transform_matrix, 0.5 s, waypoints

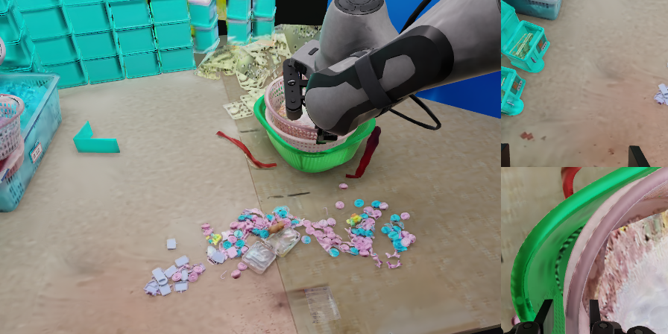R 693 -253 130, 29 -6 -96, 94 -20 29, 31. L 346 352 382, 45 0 -90, -3 -100 -1, 88. Camera 60 45 712, 69 -15 -71, -22 -98 0
right matrix: 0.206 0.936 0.287 0.693 0.979 -0.198 -0.057 -0.253 0.004 0.292 -0.956 0.130; gripper: 0.031
left matrix: 0.894 -0.033 0.446 0.346 -0.034 -0.999 -0.005 0.352 0.446 -0.011 -0.895 0.382; gripper: 0.088

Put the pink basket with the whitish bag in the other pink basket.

right matrix: 0.202 0.936 0.287 0.693 0.979 -0.196 -0.051 -0.251 0.008 0.291 -0.957 0.130; gripper: 0.030
